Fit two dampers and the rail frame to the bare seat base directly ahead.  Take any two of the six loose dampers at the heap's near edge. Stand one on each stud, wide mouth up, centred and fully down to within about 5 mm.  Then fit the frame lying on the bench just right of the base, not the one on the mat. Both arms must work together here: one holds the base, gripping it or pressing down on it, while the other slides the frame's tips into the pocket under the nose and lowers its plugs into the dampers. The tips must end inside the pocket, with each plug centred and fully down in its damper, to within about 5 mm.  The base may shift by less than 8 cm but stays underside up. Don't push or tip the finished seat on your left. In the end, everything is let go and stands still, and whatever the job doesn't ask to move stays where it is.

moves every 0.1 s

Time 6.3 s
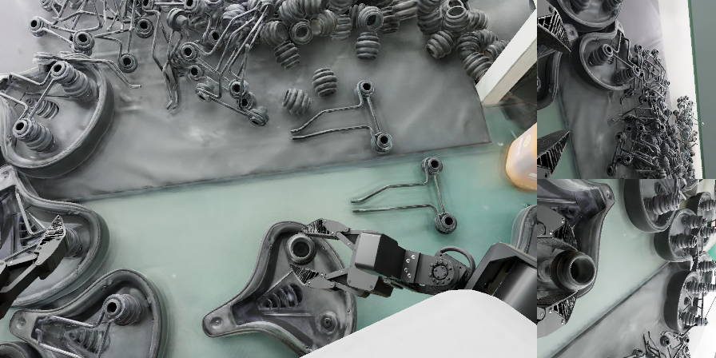C572 R511701285426561528528491596050e625642215 L418666294508556582599502489093e447658178

R497501497
R501501502
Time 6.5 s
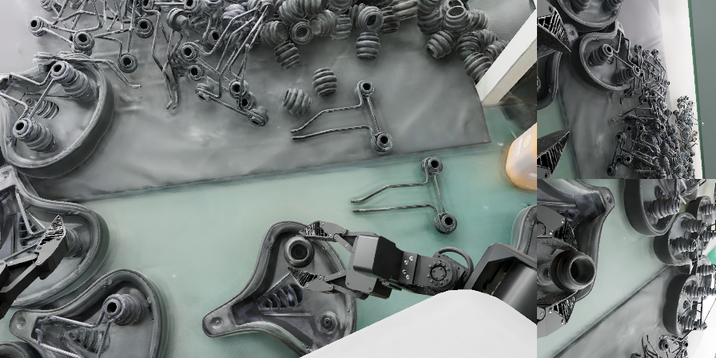C572 R511701284425561526526491596050e625642215 L418666294508556582599502489093e447658178

R501501501
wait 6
R501507502500501495490
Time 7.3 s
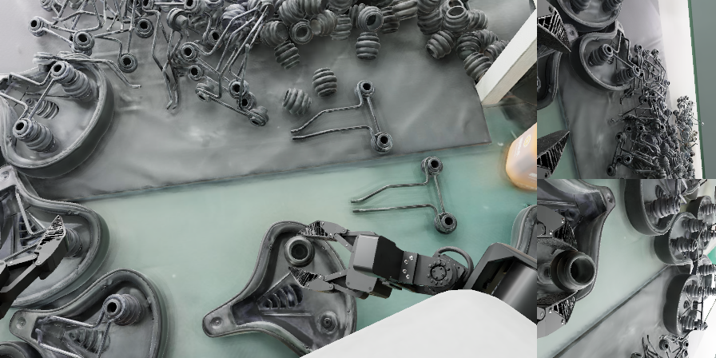C572 R512702285427563526526490596050e624643216 L418666294508556582599502489093e447658178

R502513504499501491490
R497509502499500496490
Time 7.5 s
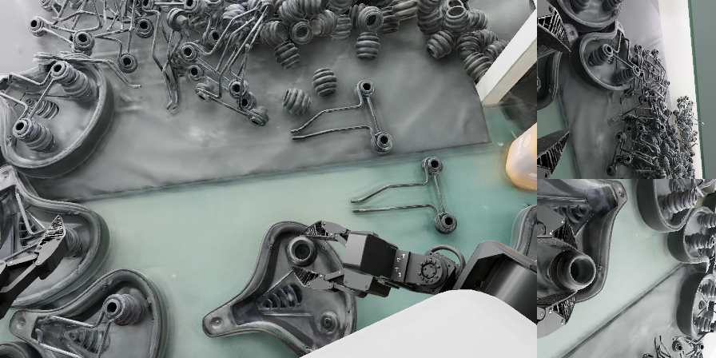C572 R512705285430567527526489596050e623644217 L418666294508556582599502489093e447658178

R497507502
R501512500
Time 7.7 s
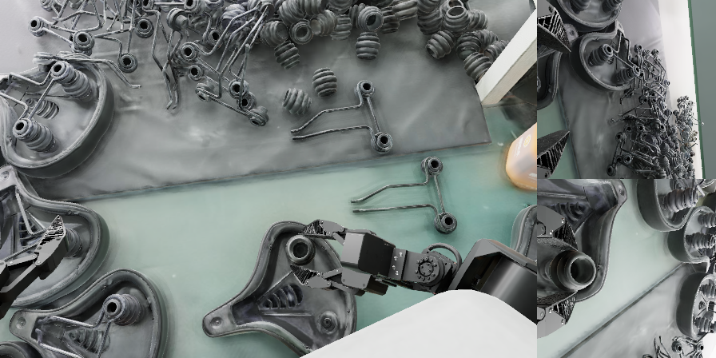C572 R512707286430567526526489596050e623644218 L418666294508556582599502489093e447658178

R501511500
R500509499
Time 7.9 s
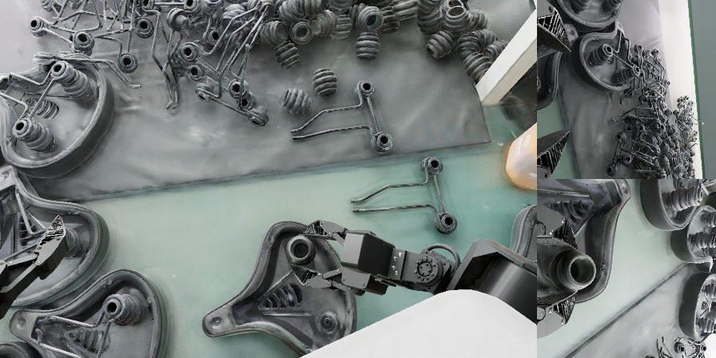C572 R512709286430567526526489596050e622644218 L418666294508556582599502489093e447658178

R500508499
R500505499
